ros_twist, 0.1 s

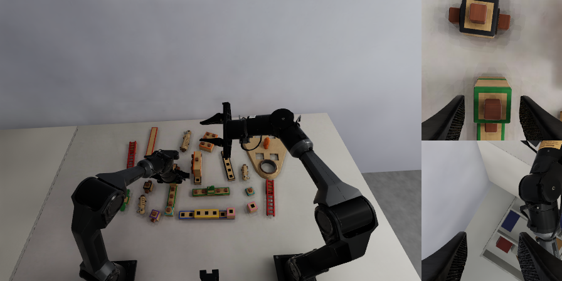R 339 -18 376, 24 92 -32, -86 5 -52, 46. L 351 136 50, 21 -1 -98, -7 -100 0, 50. Camera -96 -35 887, 62 0 -79, -3 -100 -3

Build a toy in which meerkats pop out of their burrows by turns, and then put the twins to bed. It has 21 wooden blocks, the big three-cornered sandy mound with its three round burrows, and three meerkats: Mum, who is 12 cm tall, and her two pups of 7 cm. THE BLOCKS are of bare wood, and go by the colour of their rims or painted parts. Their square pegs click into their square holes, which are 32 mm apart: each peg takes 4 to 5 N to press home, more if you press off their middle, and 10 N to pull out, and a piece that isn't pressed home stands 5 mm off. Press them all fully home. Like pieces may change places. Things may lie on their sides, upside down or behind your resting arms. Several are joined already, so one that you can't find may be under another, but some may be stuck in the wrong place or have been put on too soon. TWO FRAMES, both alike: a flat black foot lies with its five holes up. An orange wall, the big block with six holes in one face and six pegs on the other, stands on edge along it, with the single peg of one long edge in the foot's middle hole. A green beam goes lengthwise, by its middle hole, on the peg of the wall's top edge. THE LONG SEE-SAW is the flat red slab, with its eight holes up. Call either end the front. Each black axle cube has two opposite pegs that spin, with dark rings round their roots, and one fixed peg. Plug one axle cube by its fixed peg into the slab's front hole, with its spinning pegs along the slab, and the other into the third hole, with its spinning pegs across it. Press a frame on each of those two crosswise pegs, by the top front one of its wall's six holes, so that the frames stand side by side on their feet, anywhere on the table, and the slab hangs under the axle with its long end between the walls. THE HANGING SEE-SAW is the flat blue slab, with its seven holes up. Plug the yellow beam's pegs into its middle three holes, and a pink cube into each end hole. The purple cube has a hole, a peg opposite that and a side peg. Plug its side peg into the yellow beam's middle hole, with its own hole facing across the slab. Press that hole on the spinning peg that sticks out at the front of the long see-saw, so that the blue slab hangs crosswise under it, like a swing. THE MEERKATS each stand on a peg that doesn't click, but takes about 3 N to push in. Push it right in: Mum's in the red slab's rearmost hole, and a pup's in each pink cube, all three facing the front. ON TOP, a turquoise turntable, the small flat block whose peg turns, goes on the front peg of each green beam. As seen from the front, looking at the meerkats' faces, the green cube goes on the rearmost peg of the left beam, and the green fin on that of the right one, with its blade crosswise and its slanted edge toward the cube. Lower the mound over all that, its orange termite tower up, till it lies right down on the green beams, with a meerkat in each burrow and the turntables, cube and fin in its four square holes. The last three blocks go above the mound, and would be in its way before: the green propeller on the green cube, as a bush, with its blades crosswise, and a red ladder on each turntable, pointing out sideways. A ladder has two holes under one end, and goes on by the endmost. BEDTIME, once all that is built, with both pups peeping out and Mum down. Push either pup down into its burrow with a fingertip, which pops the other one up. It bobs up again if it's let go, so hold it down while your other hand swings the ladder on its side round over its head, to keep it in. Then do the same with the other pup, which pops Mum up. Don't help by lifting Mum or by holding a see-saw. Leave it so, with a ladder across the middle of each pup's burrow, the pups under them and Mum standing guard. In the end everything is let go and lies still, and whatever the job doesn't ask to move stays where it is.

right_twist: {linear: {x: -0.008, y: 0.012, z: -0.086}, angular: {x: -0.41, y: -0.42, z: 0.27}}
right_gripper: {position: 0.045}
left_twist: {linear: {x: -0.014, y: 0.018, z: 0.111}, angular: {x: 0.00, y: -0.02, z: 0.04}}
left_gripper: {position: 0.049}
